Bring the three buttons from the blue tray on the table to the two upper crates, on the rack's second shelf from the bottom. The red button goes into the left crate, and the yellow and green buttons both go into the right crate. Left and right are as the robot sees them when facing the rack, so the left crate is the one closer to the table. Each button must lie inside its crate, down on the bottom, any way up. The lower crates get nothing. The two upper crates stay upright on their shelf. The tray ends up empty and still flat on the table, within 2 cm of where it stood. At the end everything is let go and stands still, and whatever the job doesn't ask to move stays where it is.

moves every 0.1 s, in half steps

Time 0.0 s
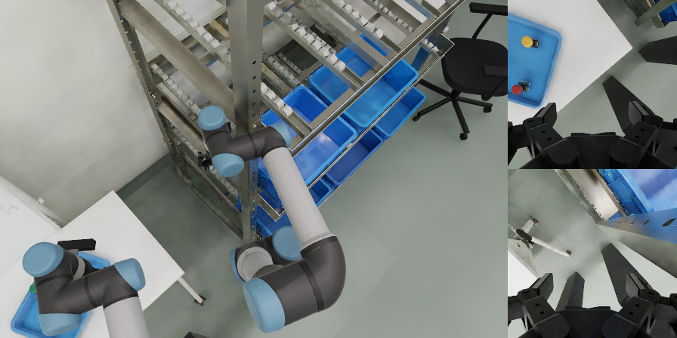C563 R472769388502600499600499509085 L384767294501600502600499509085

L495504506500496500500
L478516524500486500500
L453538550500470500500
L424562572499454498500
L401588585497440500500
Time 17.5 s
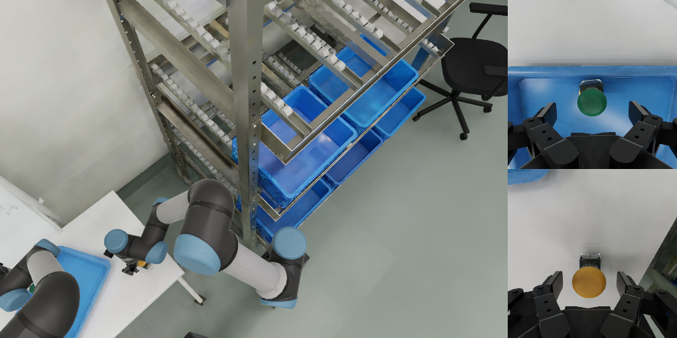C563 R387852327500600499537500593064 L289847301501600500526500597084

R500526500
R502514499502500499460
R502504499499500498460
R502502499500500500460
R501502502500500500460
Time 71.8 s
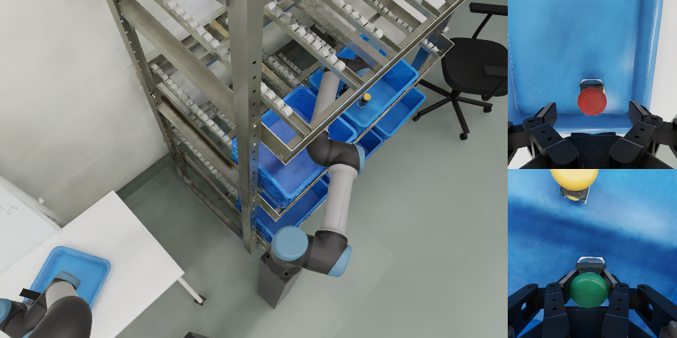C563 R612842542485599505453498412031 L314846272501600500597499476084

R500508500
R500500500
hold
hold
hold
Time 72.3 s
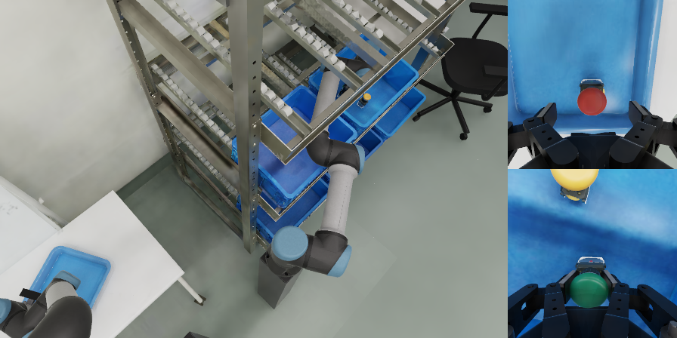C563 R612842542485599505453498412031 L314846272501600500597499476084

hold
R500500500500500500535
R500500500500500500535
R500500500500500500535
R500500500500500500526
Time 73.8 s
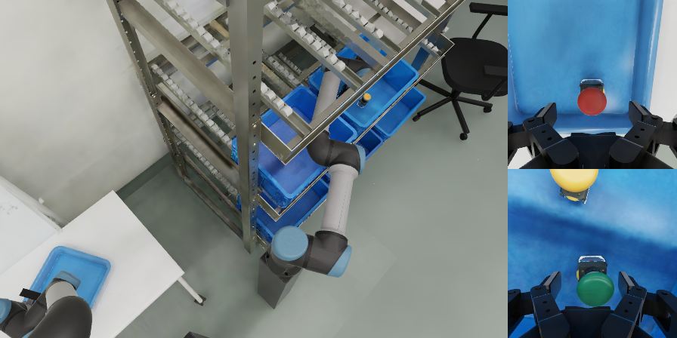C563 R612842542484599506453497412067 L314846272501600500597499476084

R538440473513502533518
R539450472514502535500
R542456472517504535500
R542456472517502535500
R543448474521504534500
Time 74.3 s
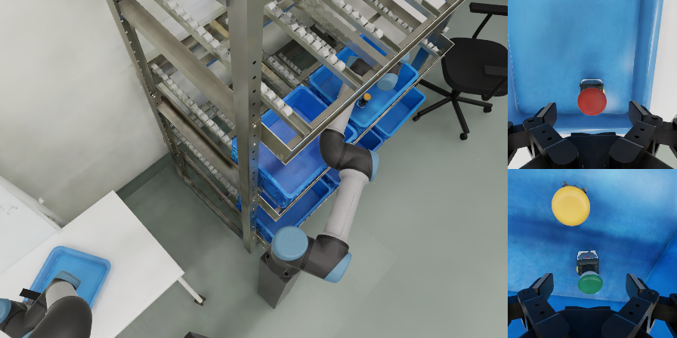C563 R621831536456588518453494412085 L314846272501600500597499476084

R548442473523504533500
R550436473525506532500
R553438471525504532500
R555432470526506530500
R558432470525506529500
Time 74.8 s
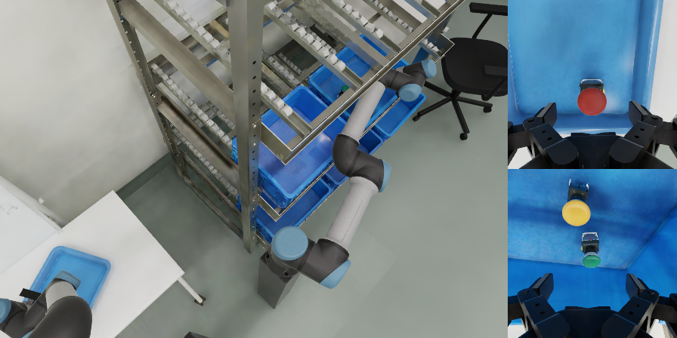C563 R632817530437570535450499413085 L314846272501600500597499476084

R561424468527508528500
R564424465528508526500
R543446477521506517500
R521478488509502508500
R503500498
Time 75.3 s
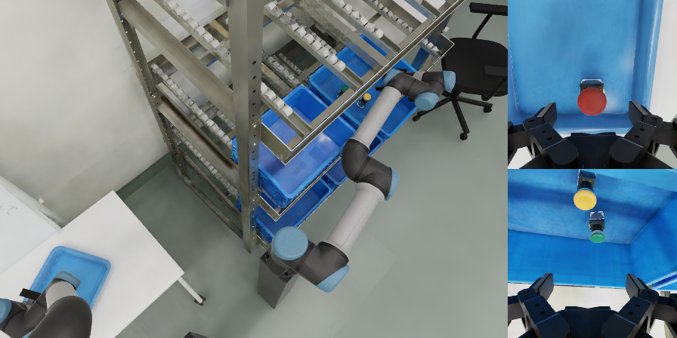C563 R641807525430554547446504416085 L314846272501600500597499476084

R503498498
R503494498
R503496498
R502494499
hold
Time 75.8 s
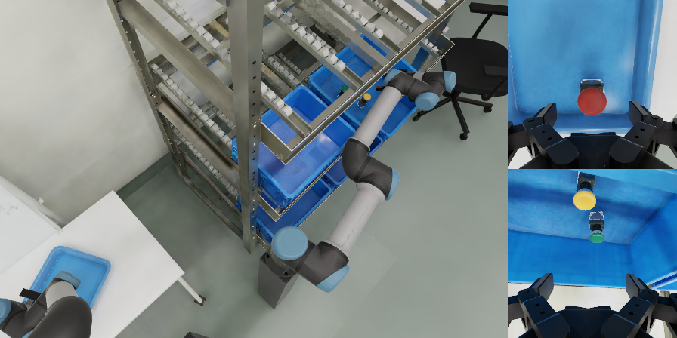C563 R641807525430554547446504416085 L314846272501600500597499476084

hold
L500512500500500500479
L500524500501500502479
L500534500501500502480
L500524500
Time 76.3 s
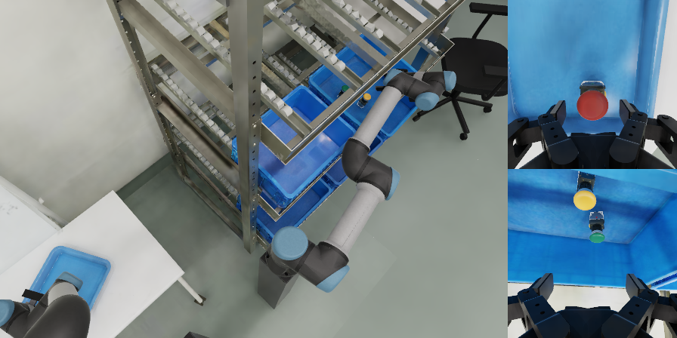C563 R641806525430554547446504416085 L313849272500600500597500476063

L500524500
L500526500
L499534498
L500526497
L502514499500500500460
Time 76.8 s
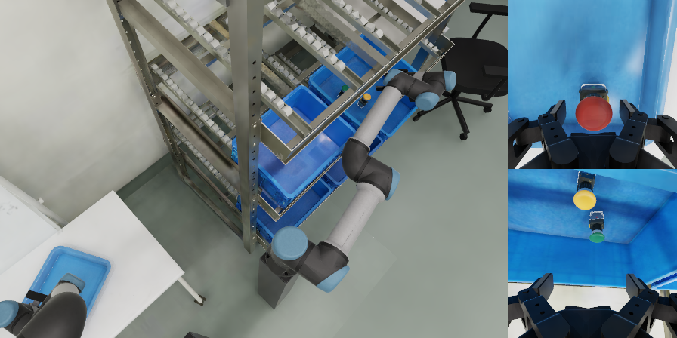C563 R641806525430554547446504416085 L313855272500600500597500476063

L502504499500500500460
L500502500500500500460
L500502500499500498460
L501502502499500498465
L500500500500500500468
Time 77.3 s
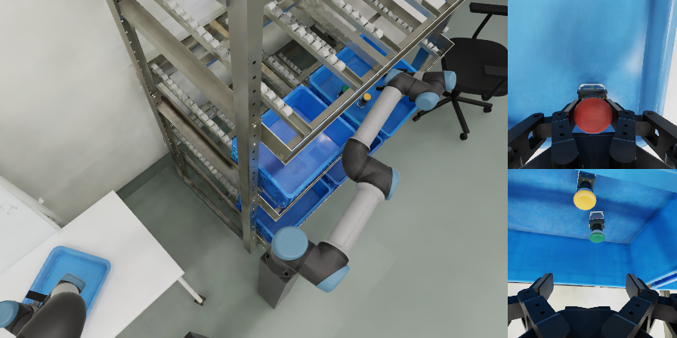C563 R641806525430554547446504416085 L313856272500600500597500476031

L501500502500500500469
L500500500500500500469
hold
hold
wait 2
L500464500
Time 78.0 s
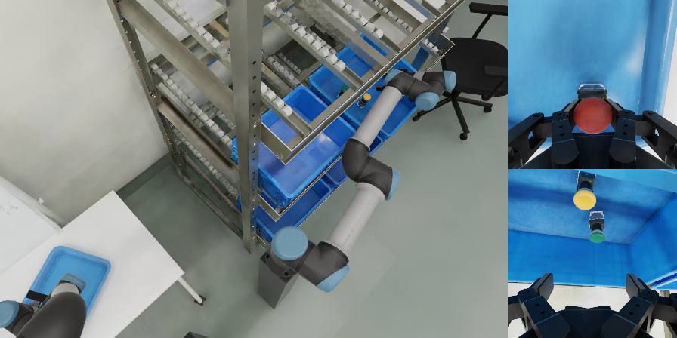C563 R641806525430554547446504416085 L313855272500600500597500476031

L500430500
L506390508
L512376516
L526370530
L534374540
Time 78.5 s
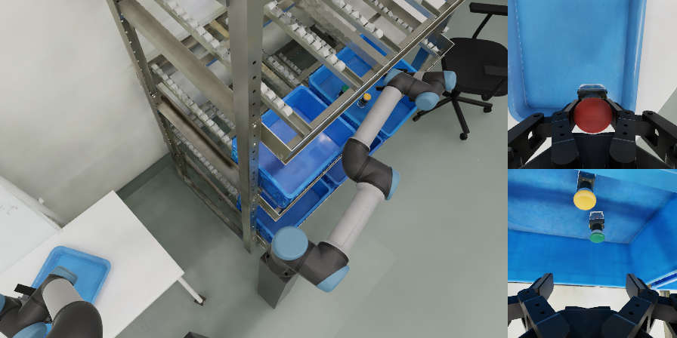C563 R641806525430554547446504416085 L317832275501600500597499476031

L525420532
L509462515
L500496503
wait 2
L501496507500502500490
L506494524500506500490
L515492549497512500490
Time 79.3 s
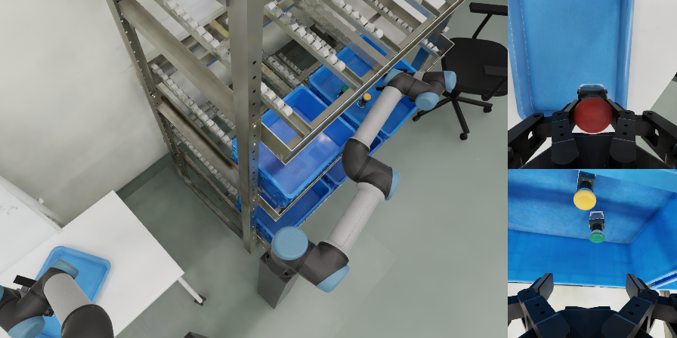C563 R641806525430554547446504416085 L320825280500600500597499474031

L529488576497520500490
L541484602494526499490
L556480624494532499490
L572476641490536500490
L591472652490542500490
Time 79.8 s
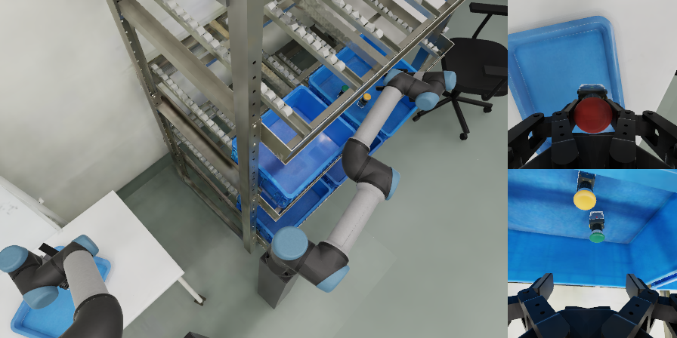C563 R641806525430554547446504416085 L331821305500600494588497453031

L611468662488546501490
L632466663488550501490
L653462664490554503490
L674460658488556504490
L693458646489558506490
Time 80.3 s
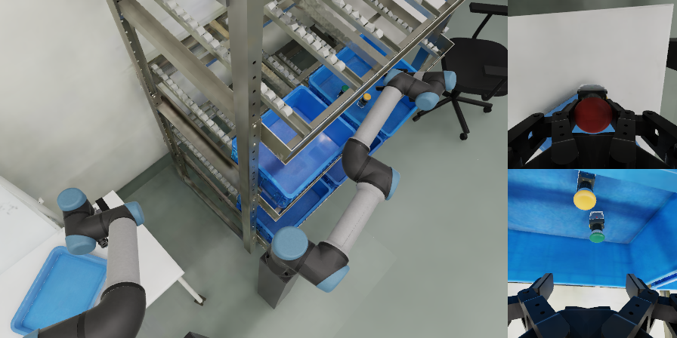C563 R641806525430554547446504416085 L364813342494599486562493422031

L710456630488560507490
L725454613489562509490
L736452595489562509490
L742450573490562510490
L741450548492560509490
